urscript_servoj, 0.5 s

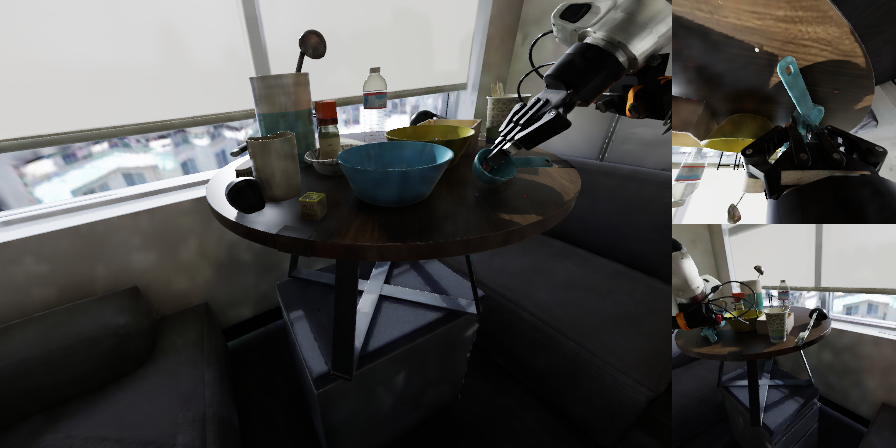R joints 1 -35 -11 -163 45 146 -87, 424 5 44, 45 42 -78, -69 72 -1, 16. Camera 218 463 171, 74 -48 -47, -58 -81 -7
servoj([0.0178, -0.6112, -0.1882, -2.8440, 0.7824, 2.5465, -1.5106])
rq_move(208)

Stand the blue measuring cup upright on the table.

servoj([-0.0172, -0.6460, -0.1582, -2.8553, 0.7359, 2.5102, -1.4482])
rq_move(255)
